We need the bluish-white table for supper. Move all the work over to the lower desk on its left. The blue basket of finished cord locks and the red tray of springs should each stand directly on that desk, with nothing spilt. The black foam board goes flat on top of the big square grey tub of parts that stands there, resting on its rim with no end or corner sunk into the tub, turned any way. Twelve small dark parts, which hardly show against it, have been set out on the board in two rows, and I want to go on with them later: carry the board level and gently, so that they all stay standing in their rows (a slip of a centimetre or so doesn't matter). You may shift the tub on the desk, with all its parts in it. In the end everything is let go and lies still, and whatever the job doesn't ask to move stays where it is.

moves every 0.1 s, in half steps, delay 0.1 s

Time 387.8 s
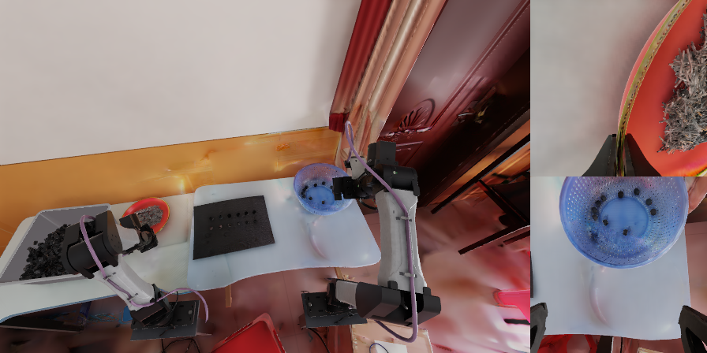C552 R568645349497588548600500505080 L370732346475586545457448574007

R451550490482530525460 L503492492498500500520
R431572482473544534460 L514490475492500495500
R414592478464562541466 L517476469490502495500
R408594476460574543486 L519462466490504495500
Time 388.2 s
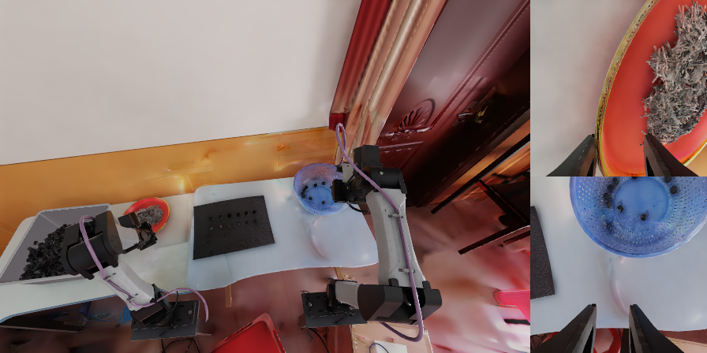C552 R559653347491592539599512494015 L368729348473583549459444572031

R406598478458584541500 L528442458489514493500
R405602480454588538500 L537430449487524489500
R403604481453590532500 L547438444485548487500
R401604481453592530500 L557458443483570484500
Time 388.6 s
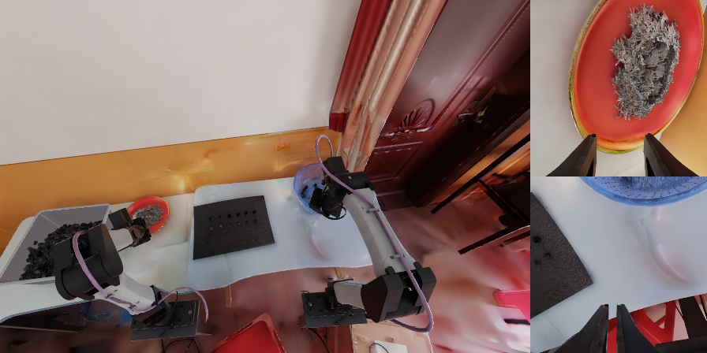C552 R543669342485596521587523457005 L368714348473579555466439571031

R399604479454594526500 L572494440487594485500
R402604477452594522500 L586512439493610485500
R405608482454588518500 L597520442509620489500
R409612486455580514500 L605516449525624490500
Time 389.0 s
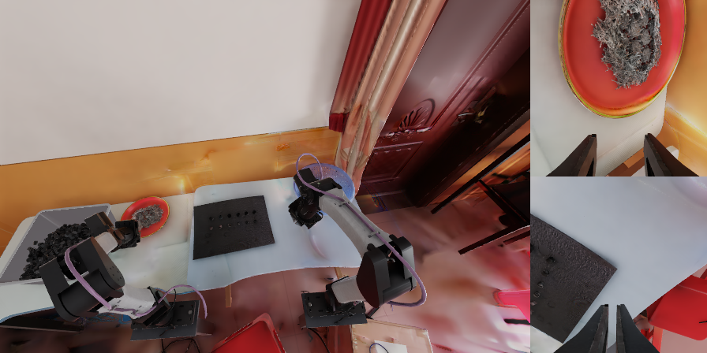C552 R525688338479598503556515419005 L370707342499578563502437578031

R426620498461558511500 L610520453541620490500
R441622509467538511500 L614520456553616487500
R463608511479522510500 L614516460568600482500
R477590508487510509500 L612508464576586477500
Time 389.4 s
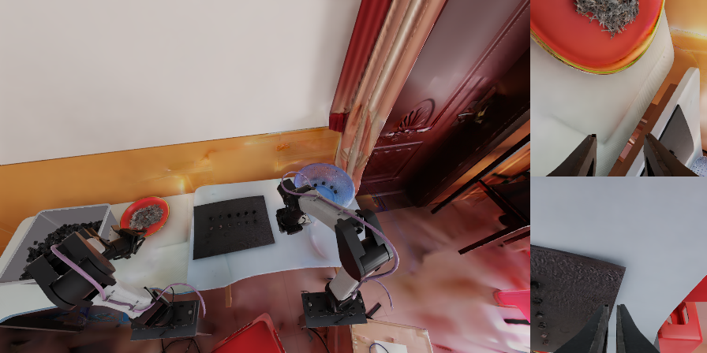C552 R516705338475596492537502407005 L377711337530566568536426556031

R488566503495504506500 L618504462578560461500
R494552501 L622498462575540446500
R498536496 L623492467554514432500
R503524492 L617490470533496419500
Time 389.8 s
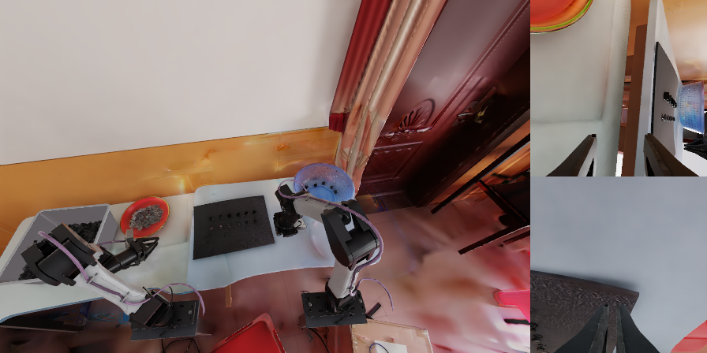C552 R513715340471595491535502406005 L391720333563532571535407510031

R505516488494502499500 L602482481514488431500
R507514485492502497500 L587486490503486442500
R508514481490500497500 L565482496498490458500
R508512481490500497500 L545486496495492463500
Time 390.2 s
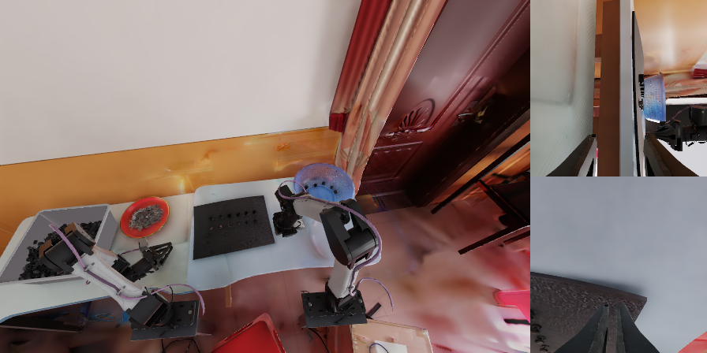C552 R513715340470595493535504406005 L402722331566513574517402502031

R508512483490500497500 L526486496493492469500
R507510485492500495500 L523484494491492469500
R505504488494500497500 L523488492488496471500
R505502492 L523486492488496473500
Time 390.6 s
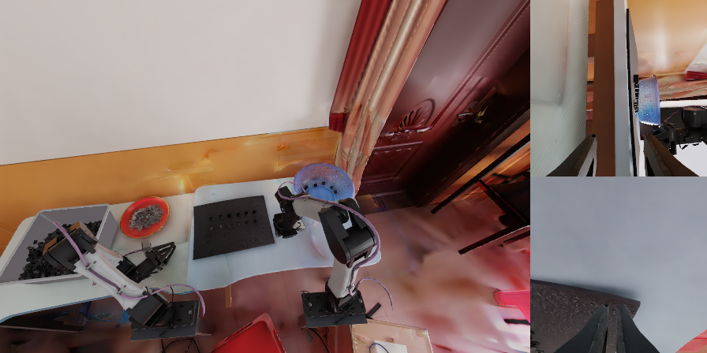C552 R513717339470595490535501406005 L404722331564510576515401500031

R504500496 L527484488485498471500
L529482487485498469500
L525484486486498473500
L517486489488498477500
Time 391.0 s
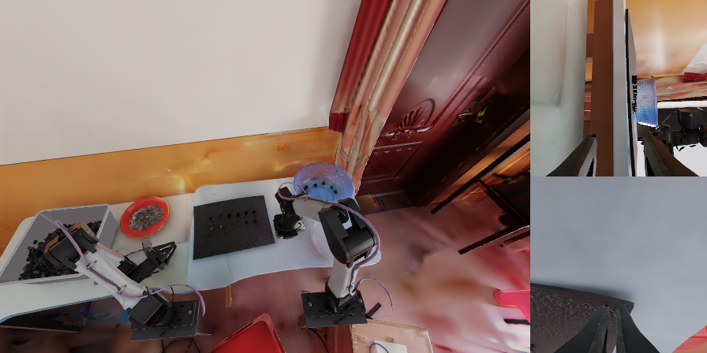C552 R514717338471595489535499406005 L404721332564508576512401500031

L517490489488498479500
L517492487486500481500
L519494488486500481500
L519494488485502483500
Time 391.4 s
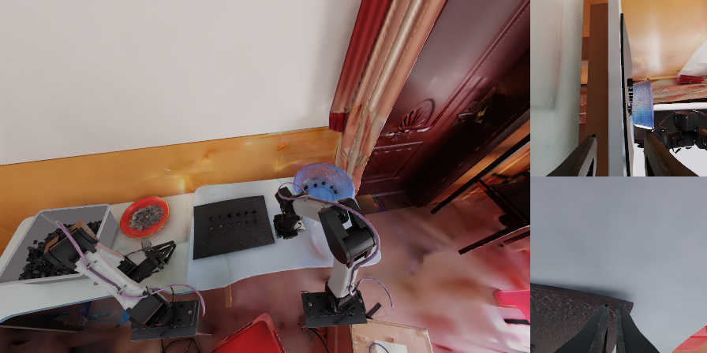C552 R514717338471595488535499406005 L404720332563506577510401499031

L517496487487500485500
L515498489489500487500
L513500489491500489500
L507502495494502495500
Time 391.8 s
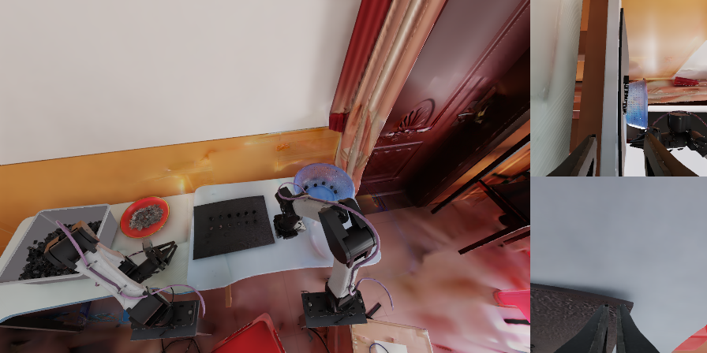C552 R514717338471595488535499406005 L406719331564505577505400503031

L504504496
L502504496
L504504496
L504504496
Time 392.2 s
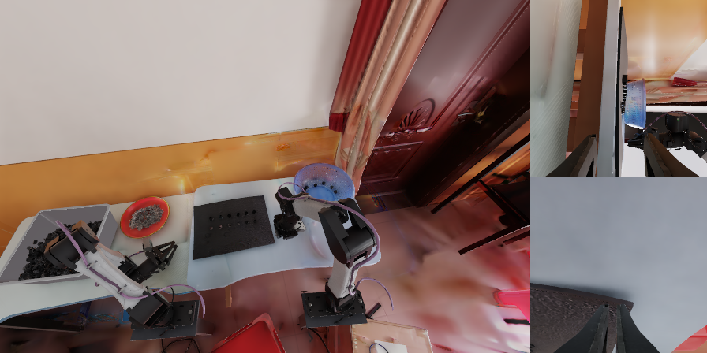C552 R514717338471595488535499406005 L406719331564505577504400503031

L505506494
L505506494
R498510500 L504504496
R498520498 L504504496
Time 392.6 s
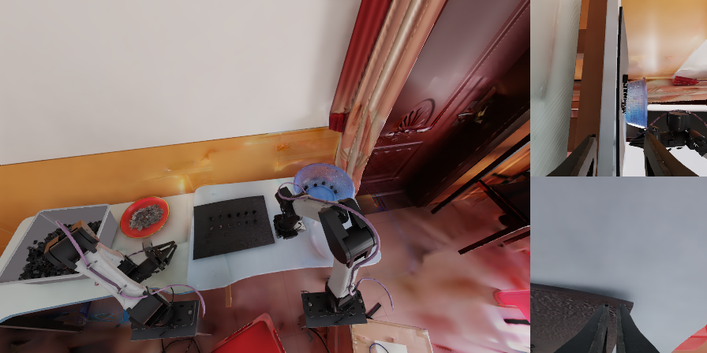C552 R514717338471595488535499406005 L406719331564506576505400503031

R498528498 L504502496
R496534496 L504502496
R492528497 L502502498
R486522499
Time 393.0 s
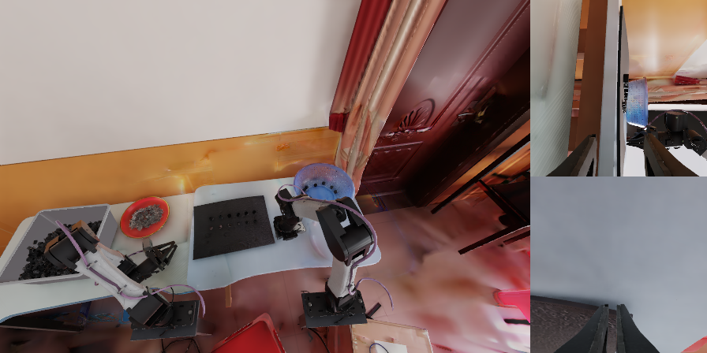C552 R514720338471595488534499406005 L406719331564506576506400503031

R480514498
R474510494
R469508491 L510502499498502498500
R467506491 L518502500500506498500
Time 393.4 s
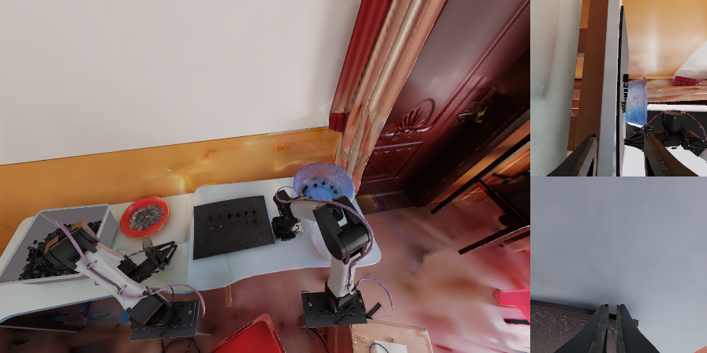C552 R511722337471595488534499406005 L406719331564506576504400504031

R466504493 L530502501500512500500
R462502497 L540502501500516500500
R460502499 L550504502500522500500
R500500500500500500500 L500500500500500500500
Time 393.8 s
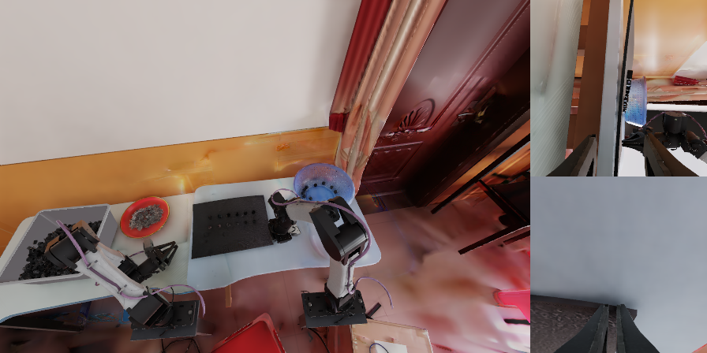C552 R508722335472595488534498406005 L406719331565506576504400505031

R500500500 L500500500500500500500
L506502501
L504498502
L498494502
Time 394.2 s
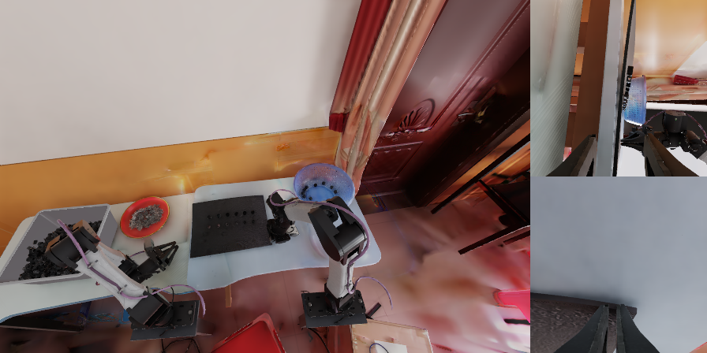C552 R507722335471595487534498406005 L407719331566507575503400506031

L498494502
L498494502
L498492502
L498490502
L498488502
L498486502
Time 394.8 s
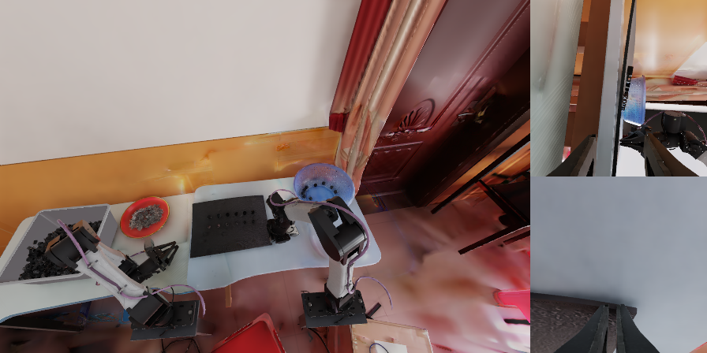C552 R507722335471595487534498406005 L407719331566507575502400507031

L496486504
L493484505
L491484507505500507500
L491486507507500507500
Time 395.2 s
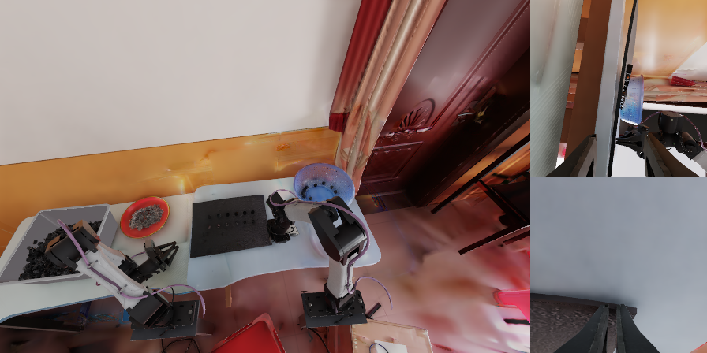C552 R507722335471595487534498406005 L408719330566507575499400510031

L487486509509500509500
L485486511511500511500
L487488511511500511500
L487490511509498511500
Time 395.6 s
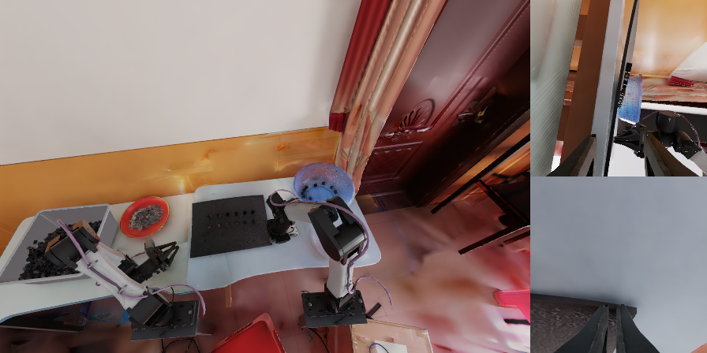C552 R507722335471595487534498406005 L408718330566507575498401510031

L487492511509498511500
L487492511511498511500
L476492518517498518500
L474492522518498520500
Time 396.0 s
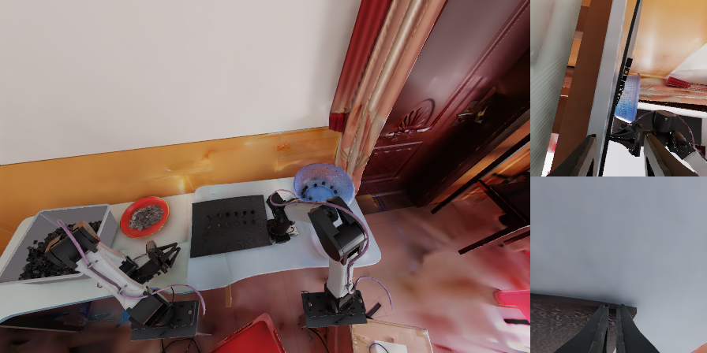C552 R507722335471595487534498406005 L410718329567507574494401514031

L474492520518498520500
R500496500 L474490522518498520500
R502492500 L474490522516498520500
R502486504 L476488522516498521500
R502484504 L480488520512498519500
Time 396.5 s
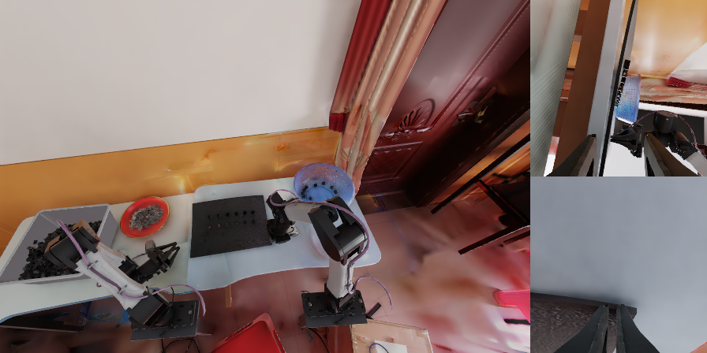C552 R507722335471595488534498406005 L408717330566507575499401510031

R501480516501502494500 L486492517509498515500
R500474528503506488500 L486496517507498513500
R496474550507510485500 L482498521507498513500
R497484562510514481500 L480498522509498513500
